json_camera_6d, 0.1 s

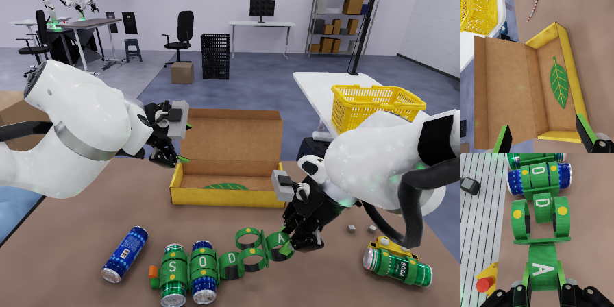R 122 203 587, -51 75 42, -9 -53 84, 34. L -111 -24 665, 54 27 80, -3 95 -30, 88. Camera 595, 1 -84 -54
{"right": {"position": [0.122, 0.203, 0.587], "rotation": [-0.858, -0.391, -0.334, -0.085, -0.533, 0.842], "gripper": 0.034}, "left": {"position": [-0.111, -0.024, 0.665], "rotation": [0.841, -0.140, -0.523, -0.031, 0.952, -0.305], "gripper": 0.088}}

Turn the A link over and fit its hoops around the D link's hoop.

{"right": {"position": [0.121, 0.206, 0.590], "rotation": [-0.860, -0.384, -0.337, -0.089, -0.537, 0.839], "gripper": 0.000}, "left": {"position": [-0.111, -0.024, 0.665], "rotation": [0.841, -0.140, -0.522, -0.031, 0.952, -0.305], "gripper": 0.088}}
